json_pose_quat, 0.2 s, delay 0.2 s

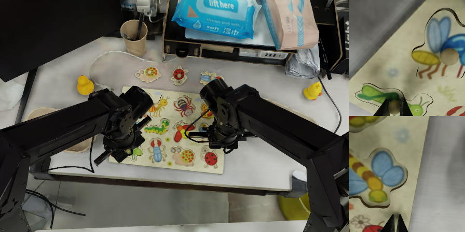R 283 -130 19, -1 -1 -100, 4 -100 1, 0. L 260 110 20, -2 -3 -100, 70 -71 1, 12. Camera -3 -2 850, 40 -1 -91, 3 -100 2
{"right": {"position": [0.283, -0.130, 0.019], "rotation": [0.003, 1.000, 0.019, -0.004], "gripper": 0.000}, "left": {"position": [0.260, 0.110, 0.020], "rotation": [0.009, 0.925, 0.378, -0.015], "gripper": 0.012}}

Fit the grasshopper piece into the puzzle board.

{"right": {"position": [0.276, -0.133, 0.009], "rotation": [0.007, 1.000, 0.019, -0.017]}, "left": {"position": [0.261, 0.109, 0.020], "rotation": [0.007, 0.926, 0.378, -0.011], "gripper": 0.024}}
